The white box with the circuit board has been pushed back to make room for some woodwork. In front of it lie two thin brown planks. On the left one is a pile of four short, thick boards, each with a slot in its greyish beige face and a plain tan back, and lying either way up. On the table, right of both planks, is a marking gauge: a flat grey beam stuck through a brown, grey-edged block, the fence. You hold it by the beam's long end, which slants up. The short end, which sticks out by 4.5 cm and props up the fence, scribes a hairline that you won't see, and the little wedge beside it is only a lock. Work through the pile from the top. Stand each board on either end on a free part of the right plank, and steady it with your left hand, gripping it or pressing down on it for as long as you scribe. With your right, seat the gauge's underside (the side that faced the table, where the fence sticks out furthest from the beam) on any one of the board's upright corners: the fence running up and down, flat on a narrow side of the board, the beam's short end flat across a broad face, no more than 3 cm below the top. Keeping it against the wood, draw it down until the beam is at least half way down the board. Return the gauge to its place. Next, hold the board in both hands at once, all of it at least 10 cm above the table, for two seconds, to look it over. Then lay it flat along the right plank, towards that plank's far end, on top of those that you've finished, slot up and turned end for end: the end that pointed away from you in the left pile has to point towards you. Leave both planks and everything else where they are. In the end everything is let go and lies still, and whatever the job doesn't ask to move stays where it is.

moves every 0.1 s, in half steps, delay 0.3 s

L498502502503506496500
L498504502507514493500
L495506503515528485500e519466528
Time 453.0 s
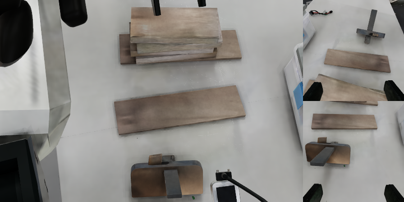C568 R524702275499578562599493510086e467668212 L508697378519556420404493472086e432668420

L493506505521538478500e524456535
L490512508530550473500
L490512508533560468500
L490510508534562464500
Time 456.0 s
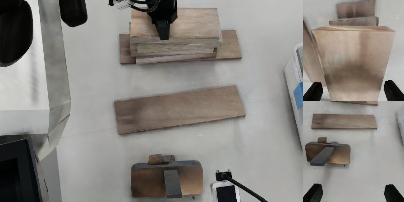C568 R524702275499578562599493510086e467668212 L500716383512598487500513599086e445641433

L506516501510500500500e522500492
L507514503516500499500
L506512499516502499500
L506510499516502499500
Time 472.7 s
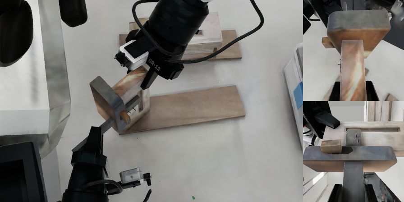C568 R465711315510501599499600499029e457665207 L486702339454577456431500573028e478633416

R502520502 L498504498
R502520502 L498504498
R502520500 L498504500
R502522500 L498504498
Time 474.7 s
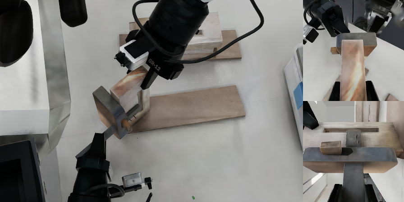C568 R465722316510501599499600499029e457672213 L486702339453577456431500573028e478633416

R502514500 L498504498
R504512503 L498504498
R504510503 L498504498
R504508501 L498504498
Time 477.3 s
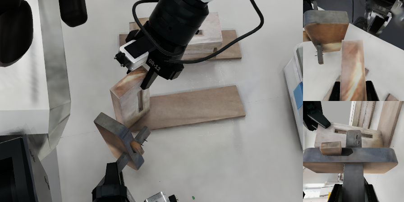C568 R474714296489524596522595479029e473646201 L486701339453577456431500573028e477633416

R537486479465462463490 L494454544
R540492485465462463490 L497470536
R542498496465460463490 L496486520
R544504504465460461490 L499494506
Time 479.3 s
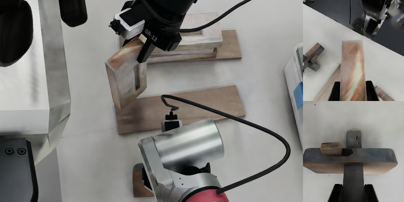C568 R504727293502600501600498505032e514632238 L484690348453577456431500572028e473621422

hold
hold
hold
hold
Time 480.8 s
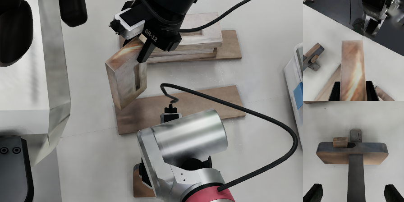C568 R503714293501600501600499508085e514625236 L484690348454577456431500572028e473620422

R504478503500428500500 L503504507480508478490
R506476503500416498500 L506506509472510468490
R505476505500410498500 L509506514465512461490
R503476505500408500500 L509508514458514453490
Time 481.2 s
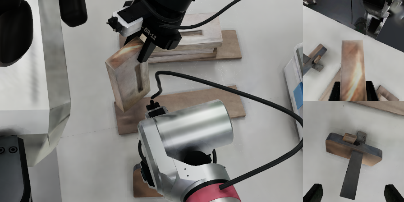C568 R504707294501600501589499545085e513620235 L485690348457577452434509574028e470620424

R505474505500410500500 L508508514456514453490
R506474503500410500500 L505508515458514453490
R506476511503410494500e497494495 L507508516458514453490
R504476521508410491500e499498496 L509510518458514455490
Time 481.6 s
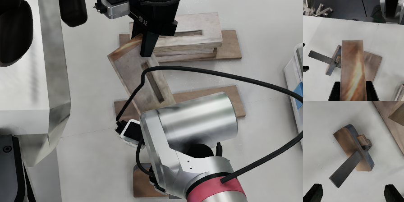C568 R504702295500600502540499592085e513616235 L488690350476572435453550572028e459621431

R497478534512410488500 L509510518463510462490
R498478542517412485500 L506510513468508467490
R496478550521412484500 L501506506476508477490
R496478552523412484500 L501504504486504487490
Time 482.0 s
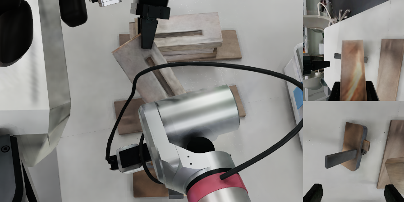C568 R505698299502600505471495596085e513614235 L490691353490554417486582555028e449626435

R496478554524412482500e496512487 L500502502493502495490
R496478554524414482500e496518487
R492480553523414484500
R496478552523414484500
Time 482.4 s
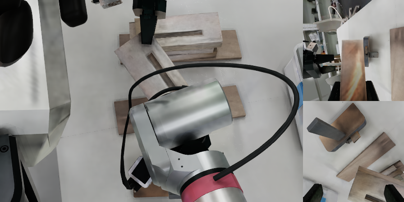C568 R504693310504597524416490554085e512613234 L490692354493543410502590543028e446631436

R496480550521420486500
R497482548521424486500
R496486542519436487500e508526514
R495490534514450491500e509530516
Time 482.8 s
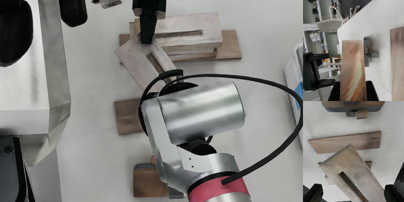C568 R502689321494592540401498488085e512615234 L490692354493542410502591542028e446631436

R492510531509466496500
R492526531505482497500
R490534522502492500500
R491534517
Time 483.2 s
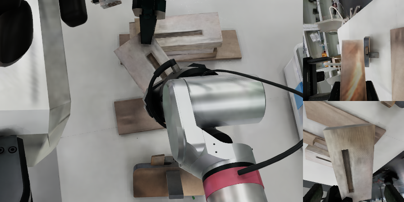C568 R501686329482587545416511447085e514620237 L490692354493542409502591542028e446632436

R497522507
R498506502
hold
hold
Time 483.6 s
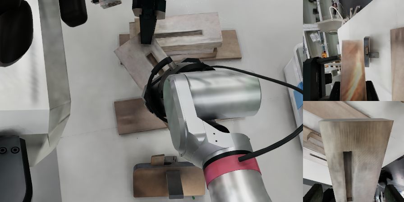C568 R499692334480587546420512442085e516624242 L490692354493542409502591542028e446632436

R497504504500502498500
R495508505502502498500
R493510507
R495514507
R491516506
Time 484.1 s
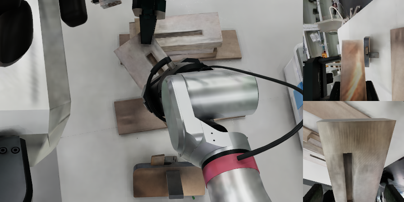C568 R499693335481586546419513443085e516625242 L490692354493542409502591542028e446632436

R487516504
R489510502
R493510505500500498500
R497512507503500496500
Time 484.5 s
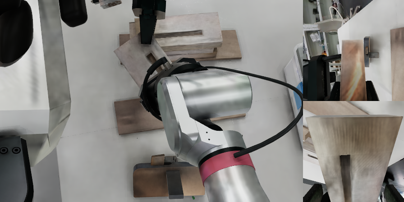C568 R498696336481586547419513443085e516626244 L490692354493542409502591542028e446632436

R494514509505502493500
R498514510508506489500
R496512509510504490500
R497510507510504490500
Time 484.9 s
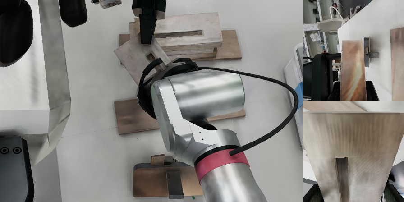C568 R497698337483586548419516444085e516628245 L490692354493542409502591542028e446632436

R495506503505502495483
R496502501500500500483
R500500500500500500488
R500500500500500500488
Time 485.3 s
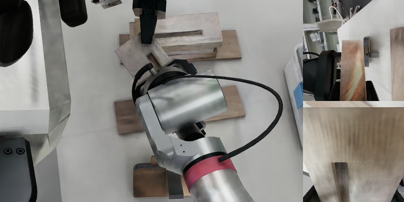C568 R497700339492584554419526448084e516631244 L490692355493542410502591542028e446632436

R500500500500500500488
hold
hold
hold
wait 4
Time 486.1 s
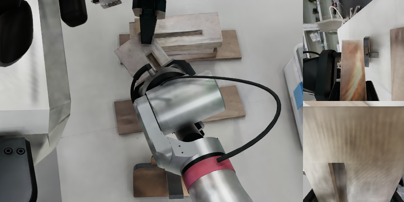C568 R496700339492584554419526448081e516632244 L490692355493542409502591542028e446632436

hold
hold
hold
hold
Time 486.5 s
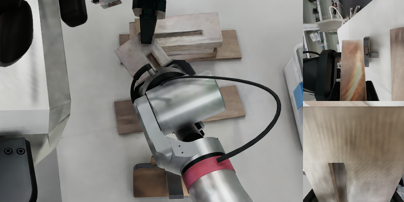C568 R496700339492584554419526448081e516632244 L490692355493542409502591542028e446632436

hold
hold
hold
hold
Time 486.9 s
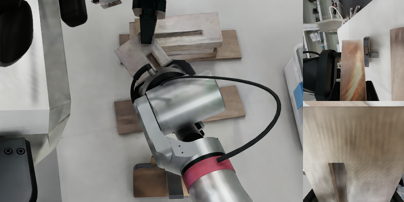C568 R496700339492584554419526448081e516632244 L490692355493542409502591542028e446632436

hold
hold
hold
hold
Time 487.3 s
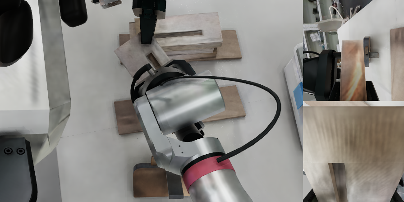C568 R496700339492584554419526448081e516632244 L490692355493542409502591542028e446632436

hold
hold
hold
hold
